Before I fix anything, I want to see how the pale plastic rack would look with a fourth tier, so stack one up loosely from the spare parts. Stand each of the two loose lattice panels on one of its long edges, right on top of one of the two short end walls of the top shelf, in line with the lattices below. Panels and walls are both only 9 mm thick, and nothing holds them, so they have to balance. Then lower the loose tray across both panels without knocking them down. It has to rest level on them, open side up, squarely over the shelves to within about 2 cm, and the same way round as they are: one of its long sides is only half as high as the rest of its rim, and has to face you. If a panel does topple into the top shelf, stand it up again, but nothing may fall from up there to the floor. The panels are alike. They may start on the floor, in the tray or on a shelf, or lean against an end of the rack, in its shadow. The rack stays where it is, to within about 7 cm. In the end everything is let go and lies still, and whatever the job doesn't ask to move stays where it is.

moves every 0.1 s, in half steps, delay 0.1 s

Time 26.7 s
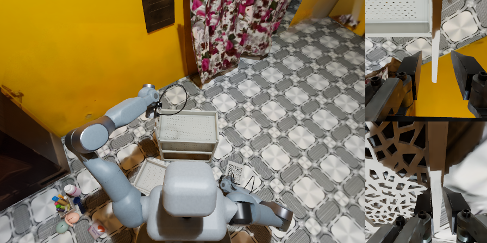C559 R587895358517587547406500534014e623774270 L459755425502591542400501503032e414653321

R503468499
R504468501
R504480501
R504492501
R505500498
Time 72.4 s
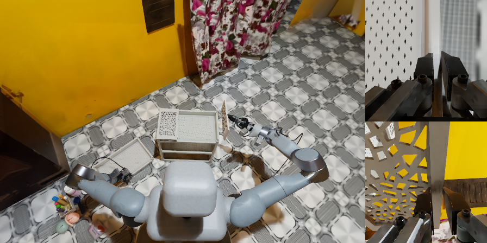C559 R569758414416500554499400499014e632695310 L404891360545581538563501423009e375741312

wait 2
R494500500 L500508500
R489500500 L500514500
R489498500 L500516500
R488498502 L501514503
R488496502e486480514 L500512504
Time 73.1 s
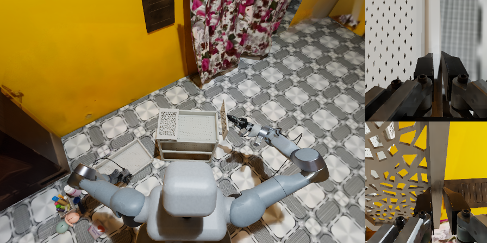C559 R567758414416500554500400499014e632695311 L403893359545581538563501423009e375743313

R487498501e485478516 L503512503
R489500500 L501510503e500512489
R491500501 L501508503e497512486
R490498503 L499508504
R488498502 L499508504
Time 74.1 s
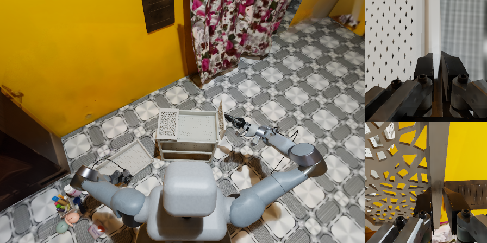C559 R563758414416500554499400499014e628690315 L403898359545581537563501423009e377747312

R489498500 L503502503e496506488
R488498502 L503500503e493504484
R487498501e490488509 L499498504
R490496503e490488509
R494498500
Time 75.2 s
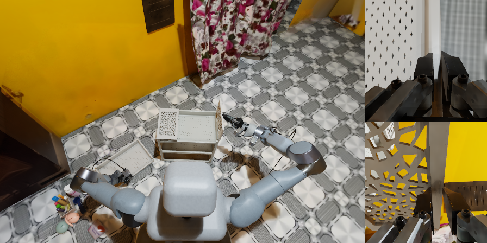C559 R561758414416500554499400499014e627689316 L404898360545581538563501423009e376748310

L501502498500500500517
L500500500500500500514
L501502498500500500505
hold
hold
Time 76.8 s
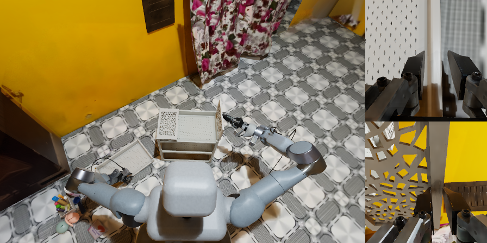C559 R561758415416500554499400499014e627689316 L403892360545581538563501423025e374743308

L503482499
L504494500
L503500497
L501500496
L501500496
L501500496
hold
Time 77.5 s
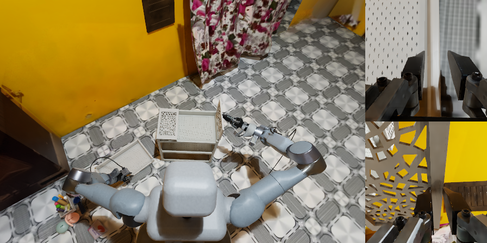C559 R561758415416500554499400499014e627689316 L403889360545581538563501423025e372740307

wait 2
R500504500500502500490
R502508501
R500512500
R502512501
R502510501
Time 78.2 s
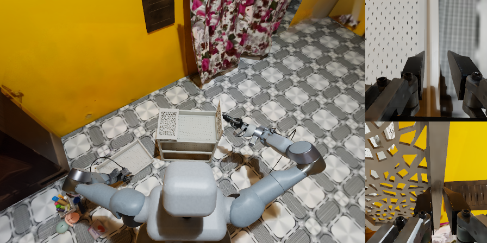C559 R561759415416500555499400499014e627689317 L403889360545581538563501423025e372740307

R502508501499500497490
R500510500
R500508500
R500510500
R500510500
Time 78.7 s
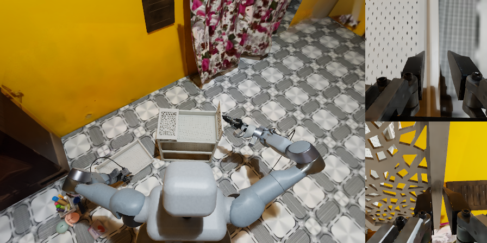C559 R561761415416501555498400499014e627690317 L403889360545581538563501423025e372740307

R500506500
hold
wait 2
L512494513500504500500e500498504
L540474546505514498500e505492515
L580440596513526494500e508484529
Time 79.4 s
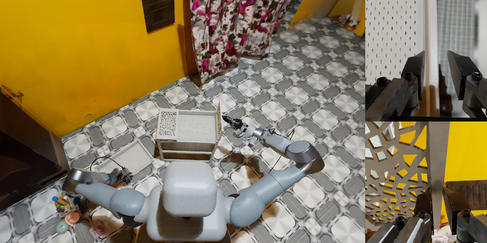C559 R561762415416501555498400499014e627690318 L405889360546581536561501421025e372739308

L612404639517540494500e513474544
L628368665524550499500e517460554
L629336680531556504500e519448559
L620310679532560511500e522436558
L602292676537558521500e525424555
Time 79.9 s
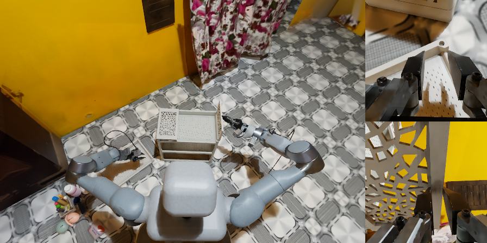C559 R561762415416501555498400499014e627690318 L431861393558577527523516404025e376730318

L580274667540554529500e524412548
L560268647540548535500e524406537
L540270632541540538500e524408527
L527284610539530537500e522414515
L515310586532520532500e519424507
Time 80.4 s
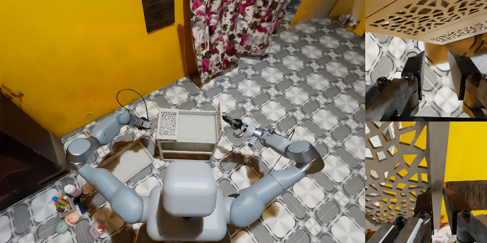C559 R561762415416501555498400499014e627690318 L445809429544585529473544414025e382710328

L509350558525514523500e514442501
L506406535516508513500e509464499
L504462512507504505500e503486499
L504492501
hold
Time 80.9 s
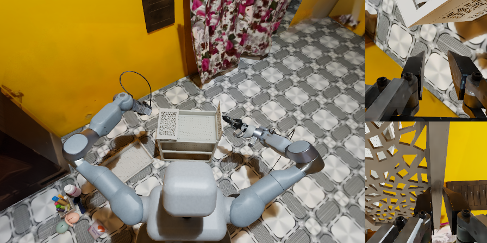C559 R561762415416501555498400499014e627690318 L446783439534585539459551425025e385699329

L504500500
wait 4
L520500499502506507500e512492509
L568498492508526523500e536470529
L625496479513552542500e570442551
L659494462520570558500e602418562
L661496452525580566500e624404556
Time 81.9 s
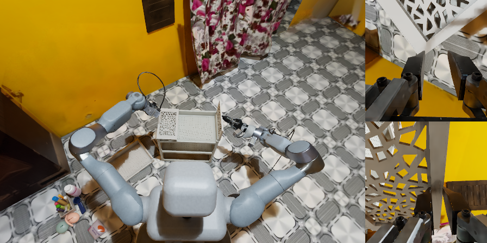C559 R561762415416501555498400499014e627690318 L462783437525589538431544442025e394692336

L639500443527580569500e635402541
L605502443525572566500e630410524
L570502453522558554500e608430509
L536504469512536535500e569456499
L507502488505514515500e529482498
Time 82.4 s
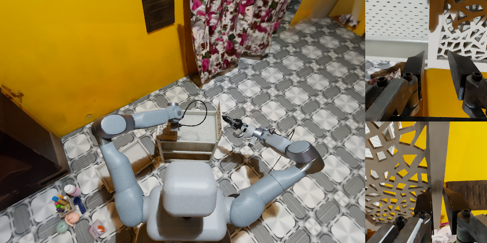C559 R561762415416501555498400499014e627690318 L491782426504587549400503502025e423672344

L496500499
L495498502
L497498503
L497498503
L497498503
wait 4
L500508500
L500516500
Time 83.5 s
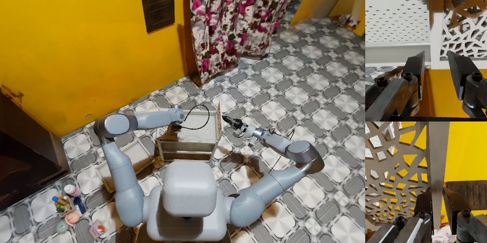C559 R561762415416501555498400499014e627690318 L491783425502586550400499506025e426670344

L499522497497498501500
L499524497
L500514500e492520510
L500514500e489522511
L503514497
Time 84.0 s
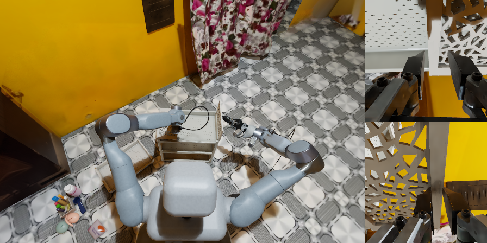C559 R561762415416501555498400499014e627690318 L490786426501587550400498505025e426672346

L503514497500498500500
L503512499
L503514497
L501514498e493518508
L501512498e491518507
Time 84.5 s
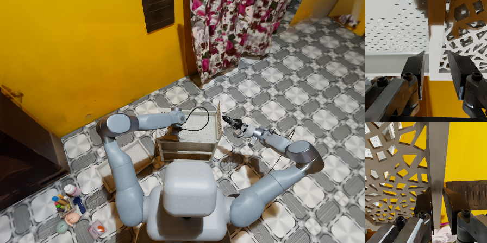C559 R561762415416501555498400499014e627690318 L491789426500587550400498504025e426675347

L503512497
L504510500
L503510499
L503510499
L503512499
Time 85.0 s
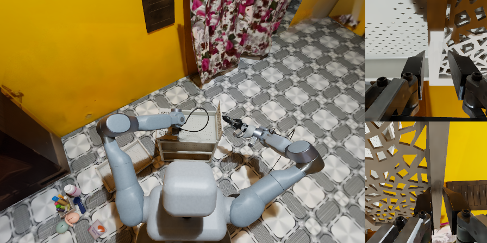C559 R561762415416501555498400499014e627690318 L491791425501587550400498504025e424678348

L501512498
L500512500e493518508
L500510500e491520507
L503508499
L504502500
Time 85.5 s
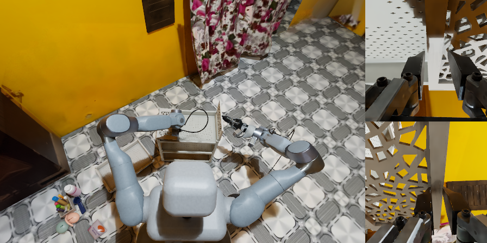C559 R561762415416501555498400499014e627690318 L490794425500587550400498504025e424680349

L503500499
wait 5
L500502500
L500504500
L500504500500500500475
L500502500500500500475
L500500500500500500484
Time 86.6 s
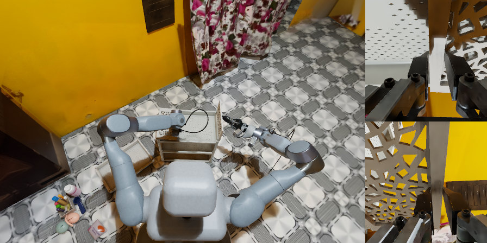C559 R561762415416501555498400499014e627690318 L491794425500587550400498504016e424681350

L500500500501500498485
L500500500501500498485
L500488500
L500476500
L499476502
L501474503
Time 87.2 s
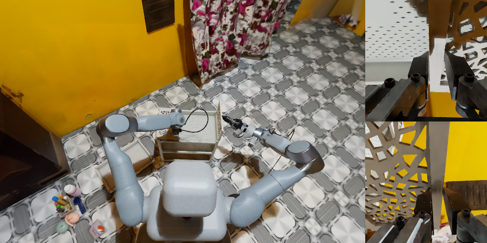C559 R561762415416501555498400499014e627690318 L491792425501587550400499504016e423680349

L500472500
L501464503
L502464501
L500472500
L500484500
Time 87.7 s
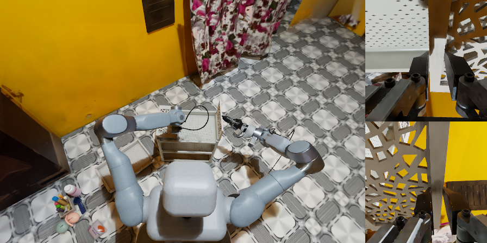C559 R561762415416501555498400499014e627690318 L491786425501587550400499504016e422677347

L500494500
hold
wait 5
L495498502e499498497
L484494507498498493490e485494490
L469490513497496486490e466488478
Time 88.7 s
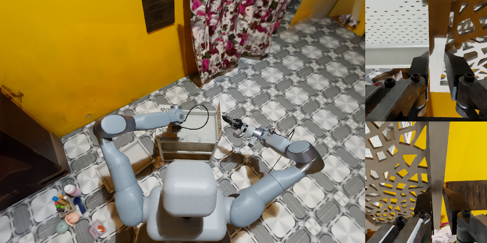C559 R561762415416501555498400499014e627690318 L491784426502587550400500504016e420676345

L449486521497496480490e447486466
L440478521498496471490e433484452
L431470516497494464490e422486441
L430464509497492460490e419490433
L432456503497492454490e417496426
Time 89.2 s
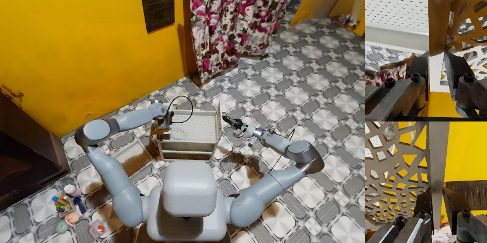C559 R561762415416501555498400499014e627690318 L480778429523585548403526501016e406673335

L439448495499492448490e419502423
L444442490500492446490e421510421
L450438485502494447490e429518424
L457436485504494448490e437522430
L464438483504494452490e449524439
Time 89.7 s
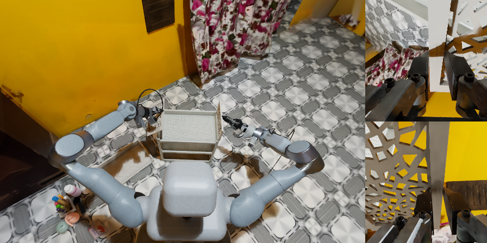C559 R561762415416501555498400499014e627690318 L468763427558565549426568497016e387675317

L467446485503494460490e460522450
L475458488504496469490e470518462
L486476492503498482490e483512478
L493494495500498494490e493506491
hold
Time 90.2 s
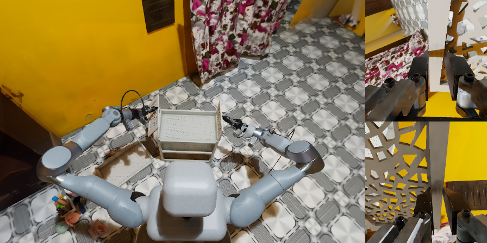C559 R561762415416501555498400499014e627690318 L462752424571546553448585497016e378680306

hold
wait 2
L499502502501500498490e500500504
L503502503500502494490e503504510
L506508507499504487490e505506519
L507512509498506482490e508510529
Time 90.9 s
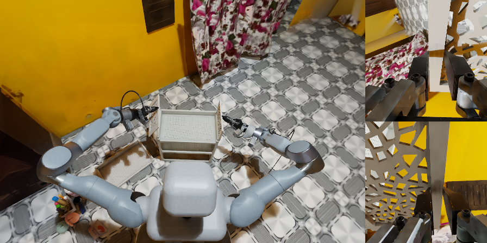C559 R561762415416501555498400499014e627690318 L463752424574543553451587498016e378680307

L504514510500506478490e509514536
L502516512500506474490e512518541
L498518510498506471490e513522544
L492520510498504471490e514526546
L488520508498504471490e513530544
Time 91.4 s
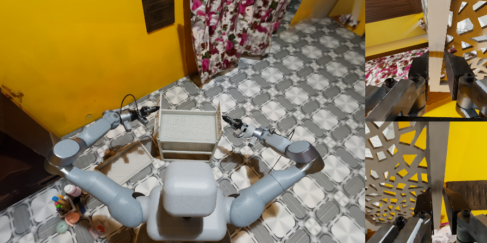C559 R561762415416501555498400499014e627690318 L465753426584523548473596500016e381684316

L485518505498504471490e513532542
L483516504500502474490e512532539
L481514503499502476490e512530535
L482514502499502480490e510528528
L484512502499500487490e507522520
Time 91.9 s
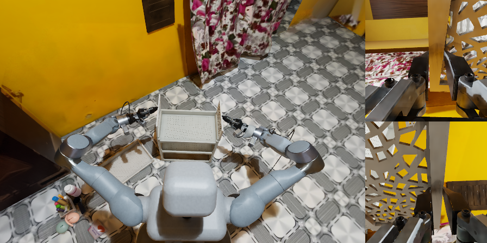C559 R561762415416501555498400499014e627690318 L462754427589502546498600501016e384691325

L491508501499500491490e506512513
L496504500e503506508
hold
hold
hold
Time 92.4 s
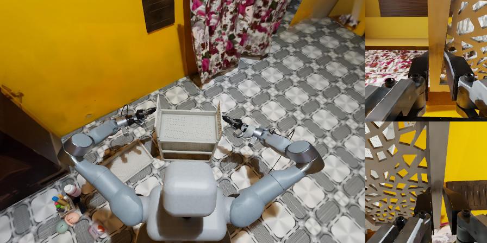C559 R561762415416501555498400499014e627690318 L460756427589497546503600501016e385694328

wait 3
L500504500
L500510500
L500512500
L500510500
L500506500499500502490
L500506500e511494511
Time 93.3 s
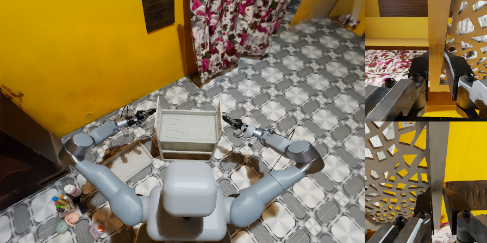C559 R561762415416501555498400499014e627690318 L460758427589498546503600500016e385695329

L500506500e514494514
L499508502
L497508503
L499508502
L499508502
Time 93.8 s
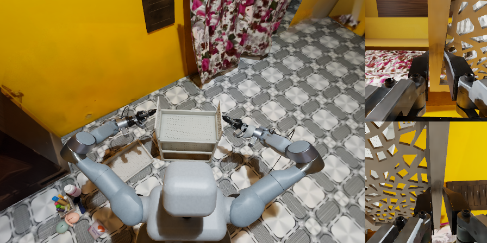C559 R561762415416501555498400499014e627690318 L460760426589498545502600499016e387695330

L501504503
L501504503
L502504501
hold
hold
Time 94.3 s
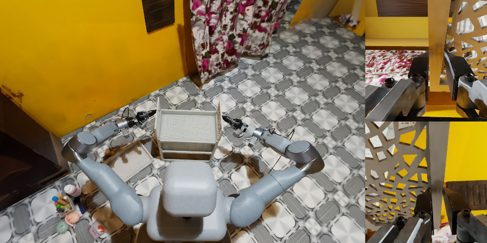C559 R561762415416501555498400499014e627690318 L460762427589498546502600499016e387696331

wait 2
R500500500500500500514 L500500500502502501514
R500500500500500500511 L500500500502502501509
R500500500500500500509 L499500502500500500507
R499494502
R499492502
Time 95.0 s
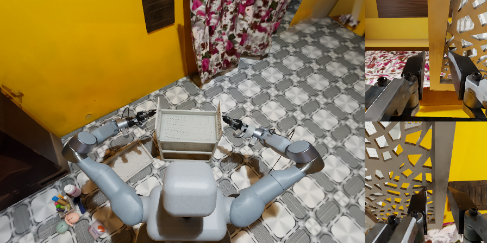C559 R561763414416502555497400500024e627691318 L460762427589498545502600500024e387696331

R499492502
R499494502
R499494502
R499496502
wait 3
R506498500 L494500500
R513498499 L489500500
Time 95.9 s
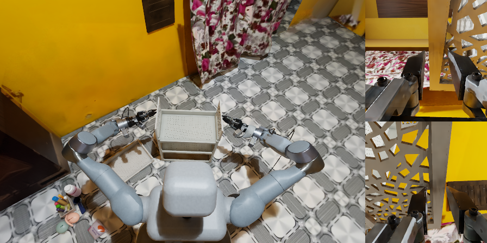C559 R561762415416501554498400499024e627691318 L460762427589498545502600500024e387696331

R518500498 L482500502
R520502499 L478502502
R518502498 L480502503
R516502498 L481502503
R512502498 L487504501
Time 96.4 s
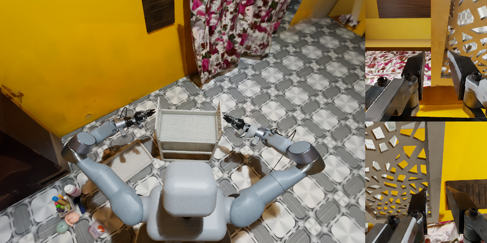C559 R564761415416501554498400499024e627691317 L457761427590498545502600500024e387696331

R511502500 L487504501
R512502498 L487504501
R513502499 L485504500
R513504499 L485504500
R513502499 L485504500
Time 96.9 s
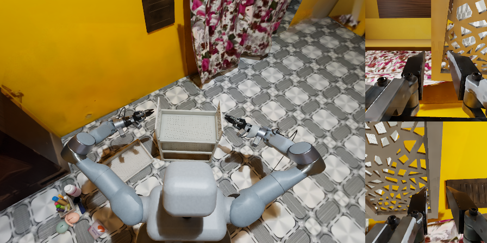C559 R566761415416501554498400499024e628691316 L455761427590498545502600500024e386697330

R513504499 L487502501
R512504498 L487504501
R512504498 L487504501
R512506496 L485504500
R514504497 L485502500
